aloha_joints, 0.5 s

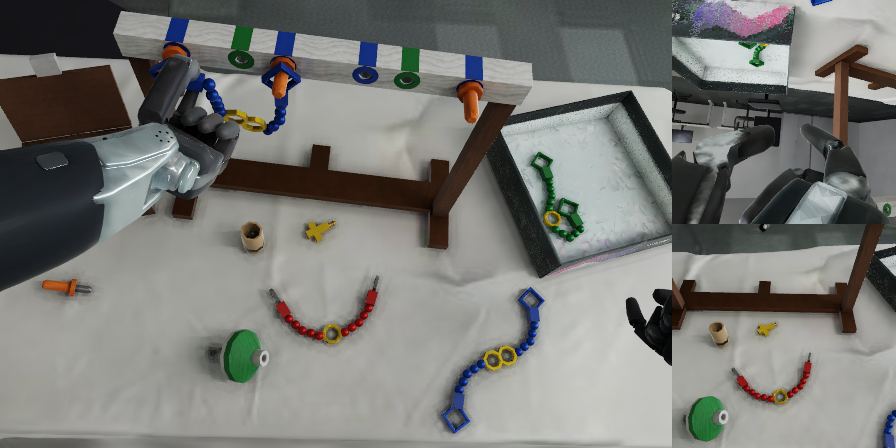R joints -33 -113 56 -98 84 12 -48, 316 -400 196, 81 18 -56, -27 96 -8, 22, tips 9 18 126, 9 72 143, -2 35 87, -18 32 83, -36 29 82. L joints -143 47 -127 -89 -132 -30 25, 497 110 331, 98 -10 -16, -14 19 -97, 13, tips -8 15 126, -4 60 142, 4 34 85, 21 31 80, 37 31 78. Camera 154 1 757, 40 -7 -91, -1 -100 7
[-2.493, 0.824, -2.219, -1.561, -2.312, -0.528, 0.441, 0.13, -0.008, 0.015, 0.126, -0.004, 0.060, 0.142, 0.004, 0.034, 0.085, 0.021, 0.031, 0.080, 0.037, 0.031, 0.078, -0.582, -1.980, 0.970, -1.713, 1.467, 0.218, -0.845, 0.23, 0.009, 0.018, 0.126, 0.009, 0.072, 0.143, -0.002, 0.035, 0.087, -0.018, 0.032, 0.083, -0.036, 0.029, 0.082]

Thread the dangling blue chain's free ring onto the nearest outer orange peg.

[-2.472, 0.803, -2.223, -1.518, -2.315, -0.509, 0.447, 0.00, -0.008, 0.015, 0.126, -0.004, 0.061, 0.142, 0.004, 0.034, 0.085, 0.021, 0.031, 0.080, 0.037, 0.031, 0.078, -0.582, -1.980, 0.970, -1.713, 1.467, 0.218, -0.845, 0.29, 0.009, 0.019, 0.126, 0.009, 0.072, 0.143, -0.002, 0.035, 0.087, -0.018, 0.032, 0.083, -0.036, 0.029, 0.082]
